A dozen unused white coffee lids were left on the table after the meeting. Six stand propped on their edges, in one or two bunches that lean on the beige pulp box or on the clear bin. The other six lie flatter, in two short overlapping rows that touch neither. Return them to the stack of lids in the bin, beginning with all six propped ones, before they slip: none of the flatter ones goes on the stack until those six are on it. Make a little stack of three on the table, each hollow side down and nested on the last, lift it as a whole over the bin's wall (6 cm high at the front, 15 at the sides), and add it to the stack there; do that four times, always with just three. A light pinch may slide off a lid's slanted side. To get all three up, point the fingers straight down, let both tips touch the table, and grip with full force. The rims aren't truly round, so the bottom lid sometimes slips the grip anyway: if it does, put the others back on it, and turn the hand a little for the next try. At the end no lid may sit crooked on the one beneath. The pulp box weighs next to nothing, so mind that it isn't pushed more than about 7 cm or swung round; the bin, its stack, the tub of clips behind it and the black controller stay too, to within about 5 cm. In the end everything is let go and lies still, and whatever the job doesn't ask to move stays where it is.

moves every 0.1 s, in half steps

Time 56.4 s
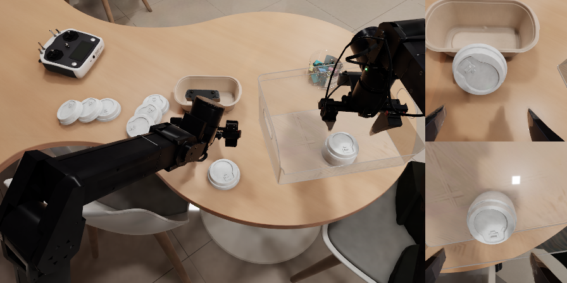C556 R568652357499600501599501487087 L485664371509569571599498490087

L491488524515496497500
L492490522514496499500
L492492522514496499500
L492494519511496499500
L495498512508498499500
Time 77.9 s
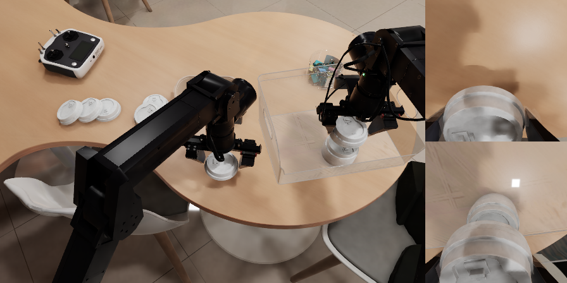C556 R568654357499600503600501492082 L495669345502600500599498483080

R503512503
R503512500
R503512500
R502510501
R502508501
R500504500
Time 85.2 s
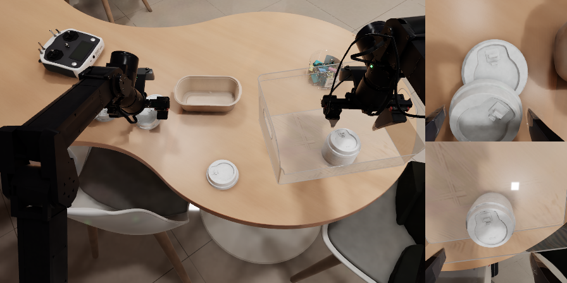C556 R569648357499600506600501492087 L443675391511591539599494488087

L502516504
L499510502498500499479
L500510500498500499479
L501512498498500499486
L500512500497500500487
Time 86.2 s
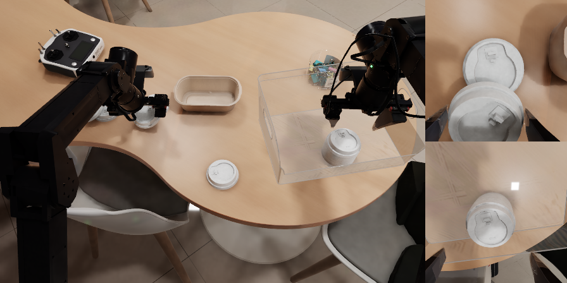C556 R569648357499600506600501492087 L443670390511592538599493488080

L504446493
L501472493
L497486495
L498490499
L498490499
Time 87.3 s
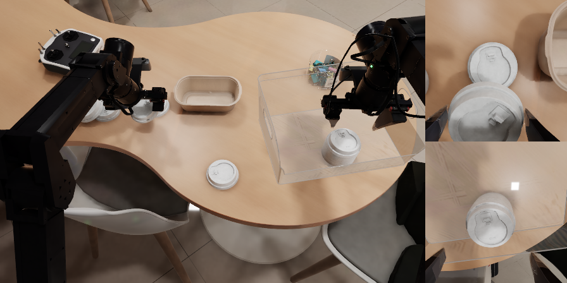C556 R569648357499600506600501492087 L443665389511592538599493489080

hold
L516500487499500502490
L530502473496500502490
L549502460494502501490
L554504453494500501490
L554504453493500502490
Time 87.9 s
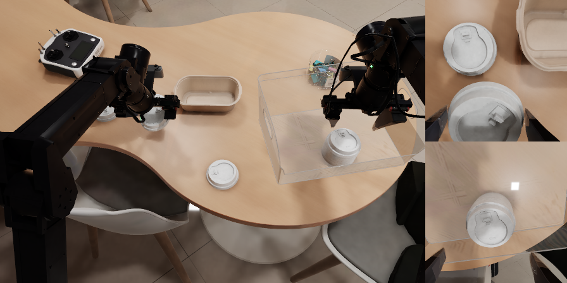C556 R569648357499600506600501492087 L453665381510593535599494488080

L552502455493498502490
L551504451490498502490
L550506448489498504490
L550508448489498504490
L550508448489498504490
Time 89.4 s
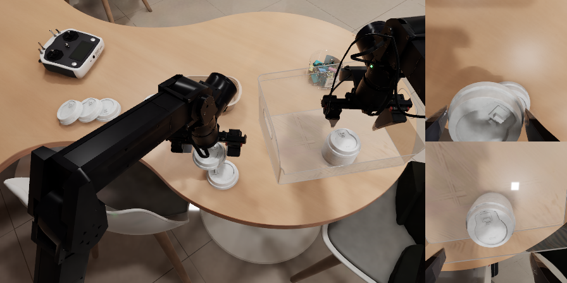C556 R569648357499600506600501492087 L488664351506598519599497488080

L520512475495500503490
L515510481
L510510485495498503490
L507510488495498503490
L507510488496500505490
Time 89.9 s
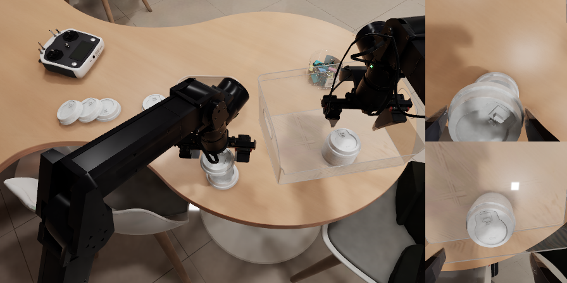C556 R569648357499600506600501492087 L492664347505598517599497488080

L509512486
L509512486
L506512489
L499512494
L495512496
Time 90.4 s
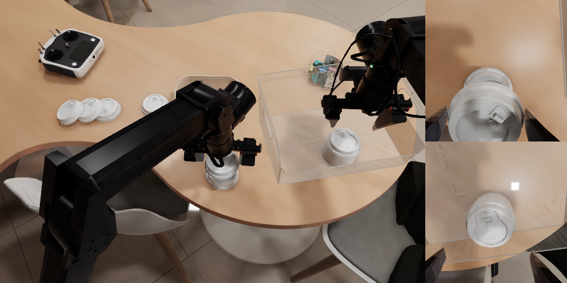C556 R569648357499600506600501492087 L495664345505598517599497488080

L494512498
L494512498
L494512498
L496510499
L497506497
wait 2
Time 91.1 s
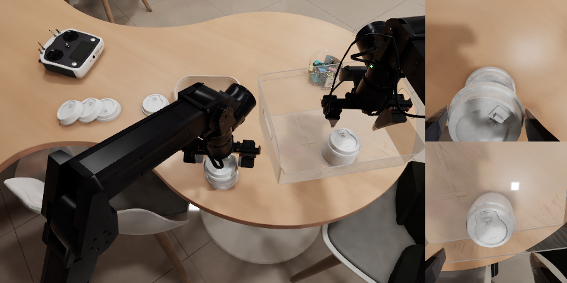C556 R569648357499600506600501492087 L494665345503599516599498488080

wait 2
L502516504497500500490
L503532505
L506544505
L507546504
L506538505
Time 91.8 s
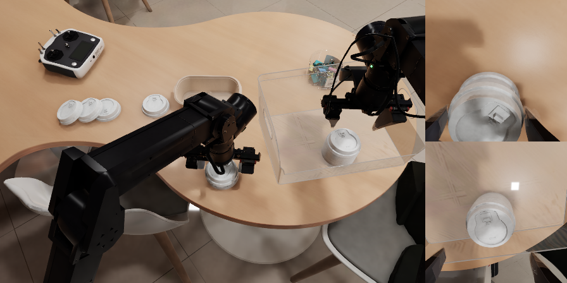C556 R569648357499600506600501492087 L494673345502599514599499488080

L506532505
L507516504
L506506502
L504502501500500497514
L504502501500500497509
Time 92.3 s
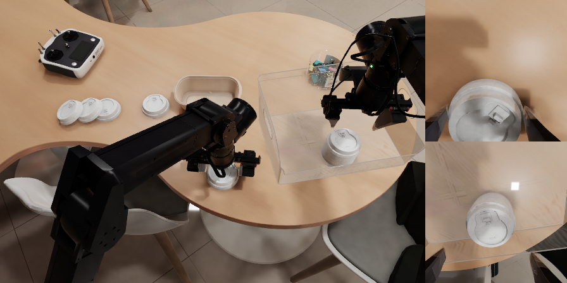C556 R569648357499600506600501492087 L495676345503599515599499488084

L504502501500500497506
hold
L500480500
L498460499
L484450513504504498500
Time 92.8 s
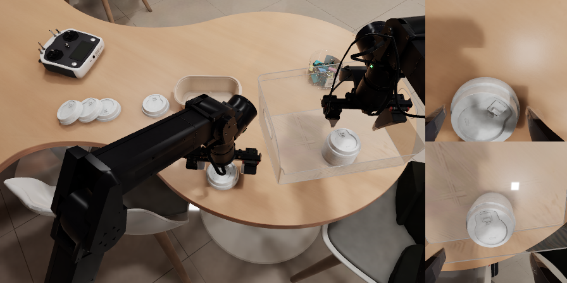C556 R569648357499600506600501492087 L495673346504599515599498488087

L467450527507508498500
L455460543513510497500
L451470548513512497500
L454478550514514496500
L453482552514514496500
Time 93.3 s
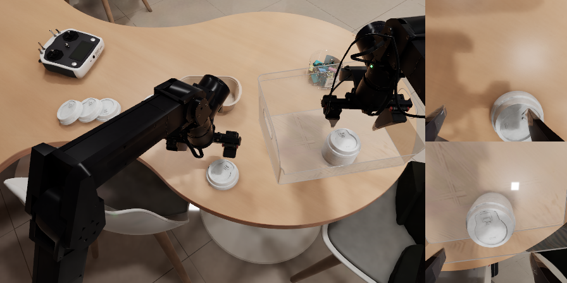C556 R569648357499600506600501492087 L484667356507597522598497482087

L453484552515516494500
L454484553517516495500
L457484553518516494500
L457484553518516494500
L454484553518518494500
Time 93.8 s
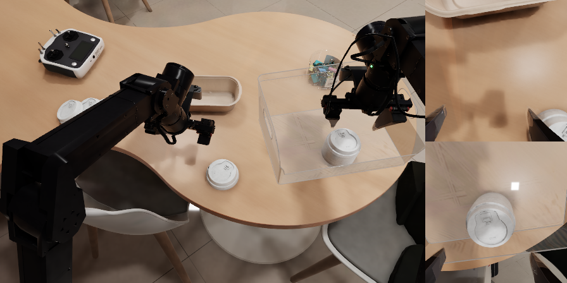C556 R569648357499600506600501492087 L471666367513594531596496472087

L454484553518518494500
L456484554518518494500
L457484553518516494500
L457486553517516495500
L457490553517516495500
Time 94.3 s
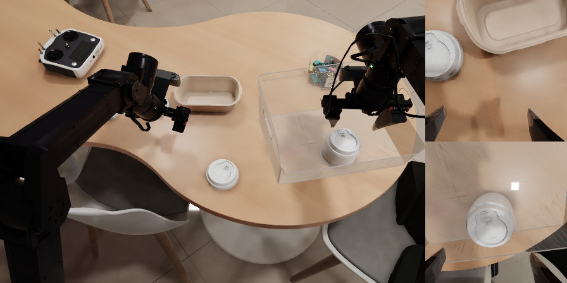C556 R569648357499600506600501492087 L458665379520590539592496461087

L456494554517516495500
L458494554517516495500
L477492538513512497500
L483492530510512498500
L482492532510510498500
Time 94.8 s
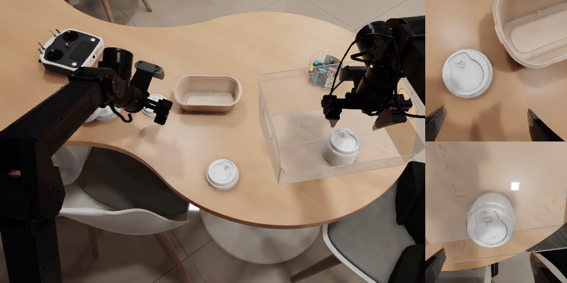C556 R569648357499600506600501492087 L449665388525586544589498454087

L483494530509510495500
L481494526508506496500
L487492523507506498500
L494492521507506498500
L496494517507506498500
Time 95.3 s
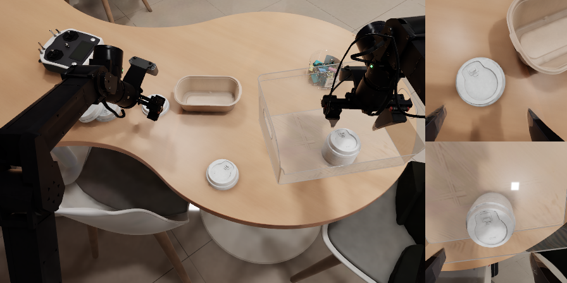C556 R569648357499600506600501492087 L445665392528584546587498451087

L493494515505504497500
L493494518505504497500
L493492518507506498500
L497494513504504498500
L501492508
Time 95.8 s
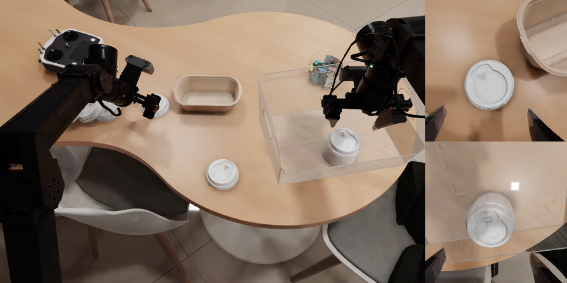C556 R569648357499600506600501492087 L443666395529583547586499450087

L505492504
L505494504
L505494504
L505494504
L503496503
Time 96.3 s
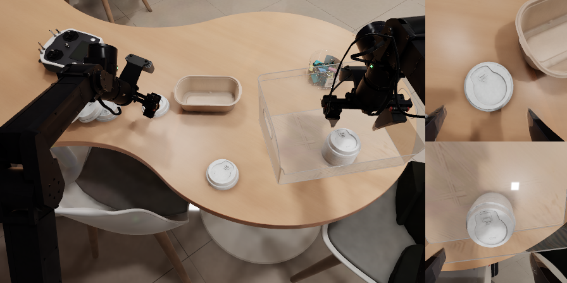C556 R569648357499600506600501492087 L443665395530583547586498449087

L502496501
hold
hold
L507512511
L511524522
L514540527
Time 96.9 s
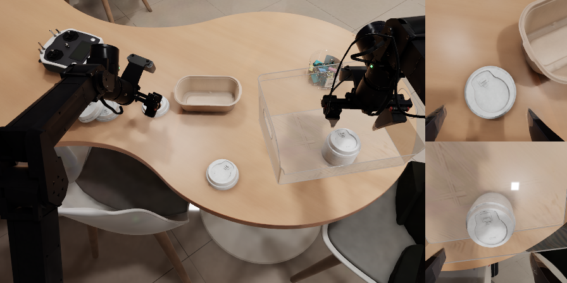C556 R569648357499600506600501492087 L444668398530583548586498449087

L517546527502500501500
L514540521
L509534515
L504528511
L501530511
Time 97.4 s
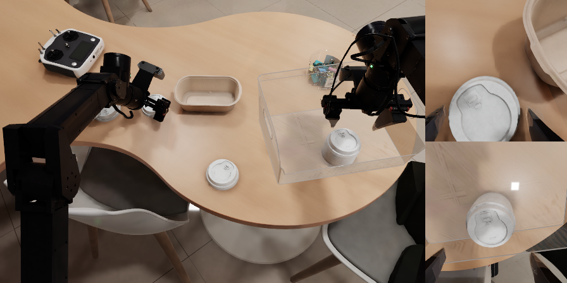C556 R569648357499600506600501492087 L447677402531582548585499447087

L498522506
L499512502
L497512497499498502479
L497512497497498503479
L497512497497498503487
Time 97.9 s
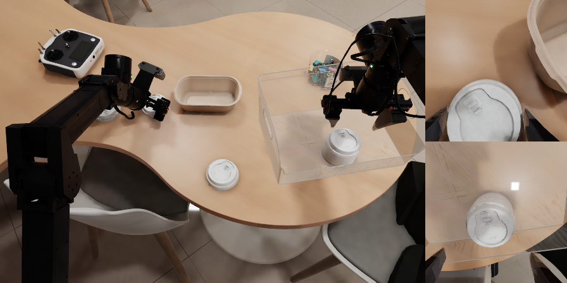C556 R569648357499600506600501492087 L448678403532581549585499447080

L497510495496498502487
L495494496496498502488
L497480495
L498460493
L501440496
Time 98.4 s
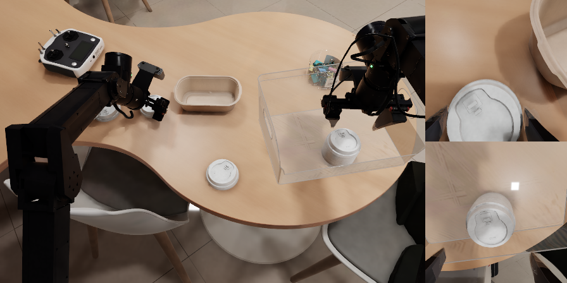C556 R569648357499600506600501492087 L447676401529584546586499449079

L504430498
L507430498507500498490
L508450499505500497490
L506468502
L506478502
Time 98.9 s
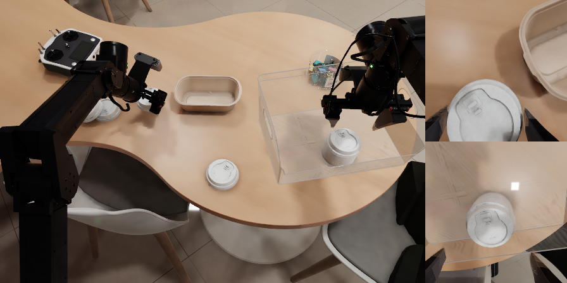C556 R569648357499600506600501492087 L446669401529584547586499449079

L506478502
L505478504505502497490
L505480504
L506486502
L503492503
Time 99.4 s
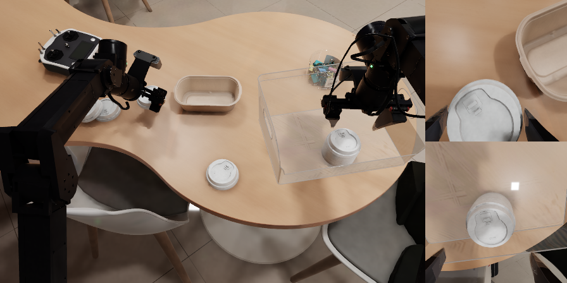C556 R569648357499600506600501492087 L447667401530583548586499449079

L502496501
hold
hold
hold
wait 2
L501504480500502500490
